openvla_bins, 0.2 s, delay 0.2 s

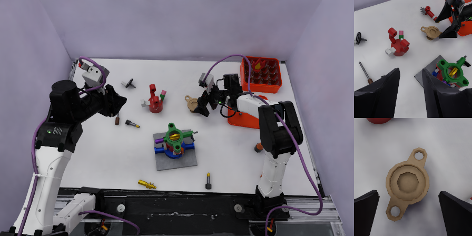R 103 -71 1079, -78 -6 63, 44 -77 46, 82. L -184 -67 767, 54 -52 67, 84 37 -39, 30. Camera 965, 0 -51 -86

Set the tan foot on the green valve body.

120 129 137 131 128 129 242 128 128 128 128 128 128 89
